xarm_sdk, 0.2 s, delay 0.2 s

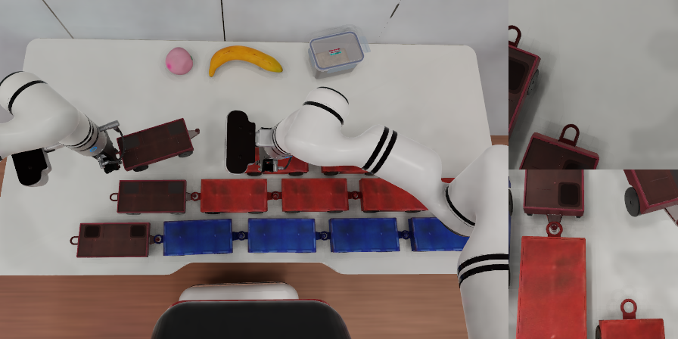R 379 -49 117, 17 18 -97, 98 -1 17, 35. L 377 260 104, 8 3 -100, 93 35 9, 19. Camera 149 -8 858, 25 -3 -97, -2 -100 3
right.set_servo_cartesian([379.4, -49.4, 117.3, 169.8, -10.2, 91.5])
right.set_gripper_position(459)
left.set_servo_cartesian([377.0, 260.0, 104.1, 174.9, 0.0, 110.3])
left.set_gripper_position(247)

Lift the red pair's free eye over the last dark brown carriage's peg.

right.set_servo_cartesian([380.5, -43.3, 113.7, 169.8, -10.2, 91.5])
right.set_gripper_position(461)
left.set_servo_cartesian([395.2, 208.9, 70.6, 174.7, 0.4, 91.2])
left.set_gripper_position(0)
